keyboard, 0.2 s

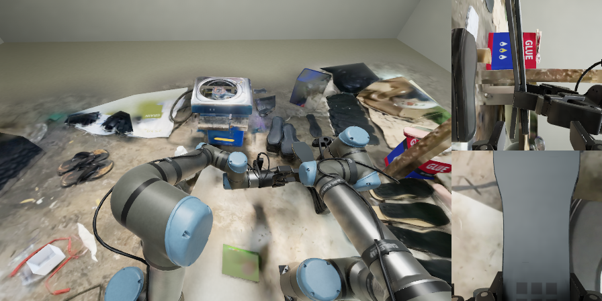R 404 729 467, -1 98 20, 100 0 7, 63. L 312 708 444, 99 0 12, 0 -100 0, 66. Camera 928, 0 77 64, 100 0 0

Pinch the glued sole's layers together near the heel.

R> d7 f6 s7 e1 x39
